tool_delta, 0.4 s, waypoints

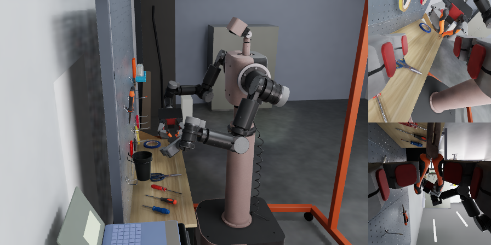R -63 740 1787, 10 28 -96, 99 -4 9, 9. L -65 725 1655, -19 39 90, 81 -46 37, 93. Camera 958, 0 34 94, 100 0 0

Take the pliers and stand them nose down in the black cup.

R500500500500500500491 L536534534480495556501
